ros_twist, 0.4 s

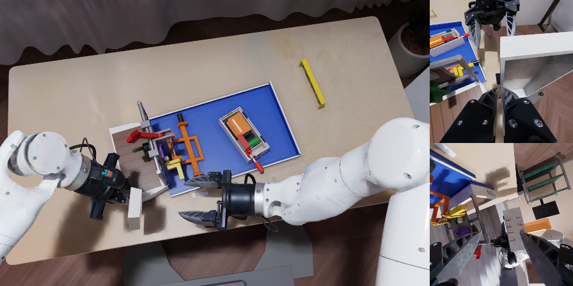R 324 58 165, 21 95 -21, -91 27 31, 73. L 339 183 161, -26 -53 -81, -95 28 13, 2. Camera 172 15 999, 31 -4 -95, -14 -99 0

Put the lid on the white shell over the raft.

right_twist: {linear: {x: -0.028, y: 0.057, z: 0.028}, angular: {x: 0.41, y: -0.24, z: 0.12}}
right_gripper: {position: 0.073}
left_twist: {linear: {x: -0.015, y: -0.056, z: 0.021}, angular: {x: -0.26, y: 0.18, z: 0.17}}
left_gripper: {position: 0.000}
